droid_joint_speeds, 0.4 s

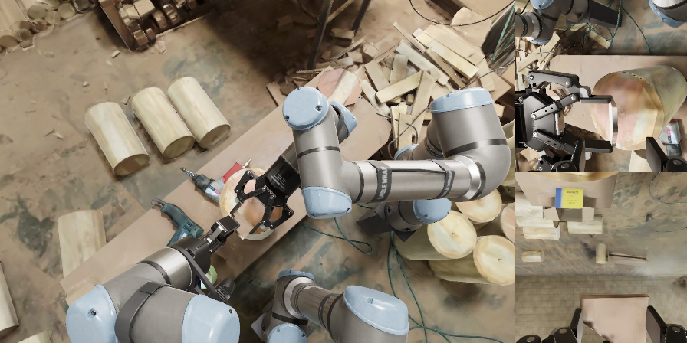R joints -34 -103 -58 -228 236 -17, 327 198 525, -6 92 -40, -100 -7 0, 59. L joints -52 -76 -65 -151 62 220, 324 243 579, 4 -57 -82, -5 82 -57, 57. Camera 247 224 1224, 20 -17 -96, -65 -76 0

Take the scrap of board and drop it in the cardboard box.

[0.00, 0.00, 0.00, 0.00, 0.00, 0.00, 0.66, -0.04, 0.05, -0.12, 0.09, -0.01, -0.05, 0.56]
